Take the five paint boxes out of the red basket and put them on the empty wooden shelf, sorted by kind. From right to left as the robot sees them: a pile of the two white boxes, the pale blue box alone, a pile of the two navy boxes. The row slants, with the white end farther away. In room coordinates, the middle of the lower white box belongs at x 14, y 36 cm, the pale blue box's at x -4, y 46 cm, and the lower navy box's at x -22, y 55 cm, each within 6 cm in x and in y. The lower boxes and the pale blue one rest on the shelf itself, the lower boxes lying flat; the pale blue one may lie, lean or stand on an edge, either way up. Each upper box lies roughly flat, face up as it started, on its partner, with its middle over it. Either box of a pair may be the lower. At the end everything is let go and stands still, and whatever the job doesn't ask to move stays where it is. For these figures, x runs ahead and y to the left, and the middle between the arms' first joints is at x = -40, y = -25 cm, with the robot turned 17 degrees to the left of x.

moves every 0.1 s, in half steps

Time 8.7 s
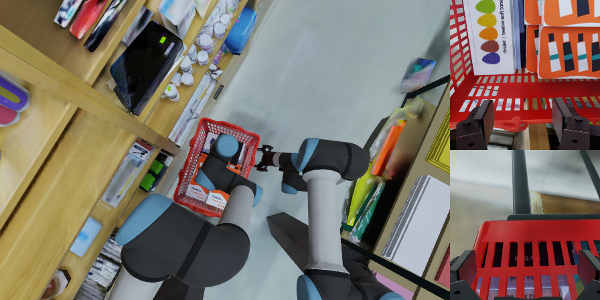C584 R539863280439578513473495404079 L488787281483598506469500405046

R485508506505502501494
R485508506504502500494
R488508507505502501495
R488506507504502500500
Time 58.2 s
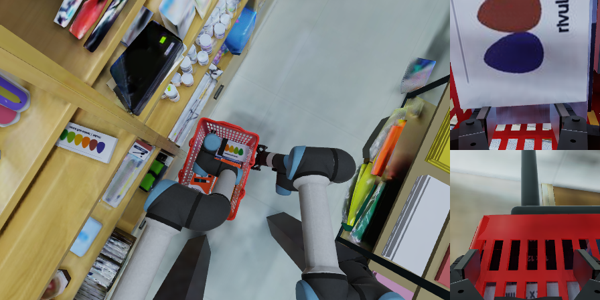C584 R532867282439577519469499405073 L476858300490598516464512407043

L512466505537516484500
L511468503539512480507
L513470502537508476507
L514474496526500473509
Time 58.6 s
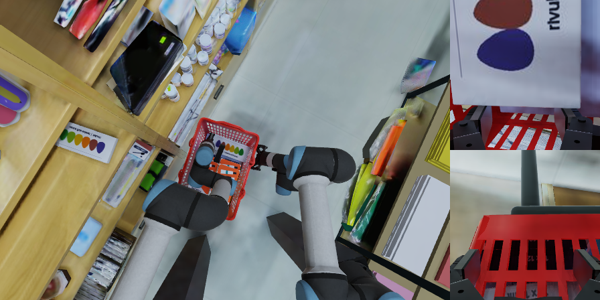C584 R532867282439577519469499405073 L477853301503592539462537415050

L517476493517494469500
L515474494502490464500
L515470494494488462500
R496498500 L517466497487494461500
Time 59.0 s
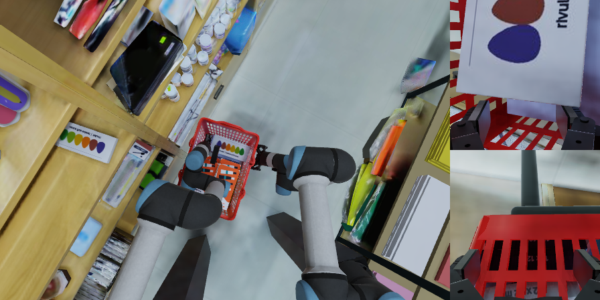C584 R532867282439577519469499405073 L478849299519589541477545414052

R496498500 L521462500488496463500
R496498500 L523460503489502465500
R496498500 L525458504488502468500
R496498500 L525460507489504472509
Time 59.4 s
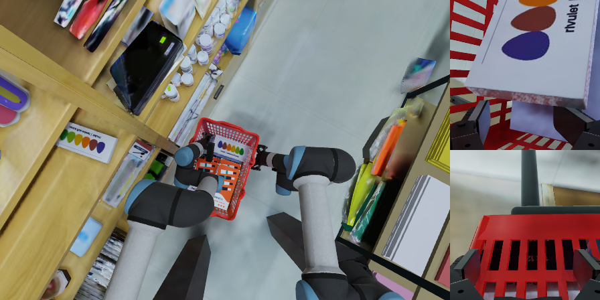C584 R532867282439577519469499405073 L480844299537586534486541410052

R496498500 L524462509491502475509
R496498500 L523466512496504481515
R496498500 L524468514497504483507
R496498500 L527470515501510490512
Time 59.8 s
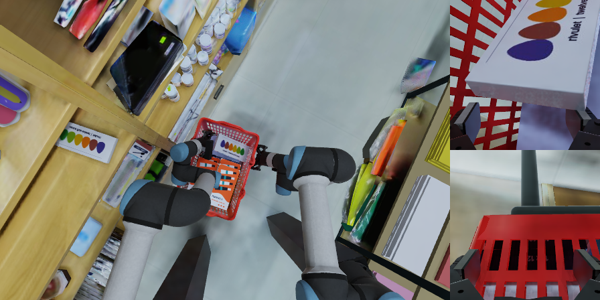C584 R532867282439577519469499405073 L484839299548583529489539409067

R496498500 L527470515503512494506
R496498500 L527472515508518498510
R496498500 L527474515509518499505
R496498500 L529474514511522503507
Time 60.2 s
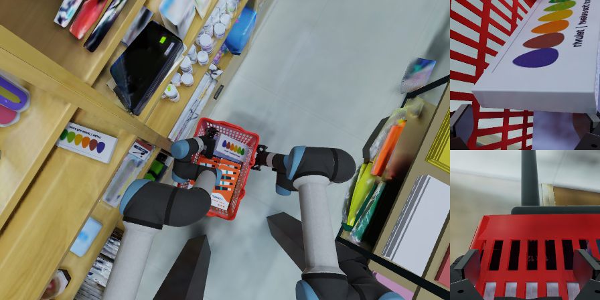C584 R532867282439577519469499405073 L489836300552581527480542412077

R496498500 L532474512511522503500
R496498500 L532476507512528505500
R497498502 L533480504513532506500
R496498500 L532480503514538508500
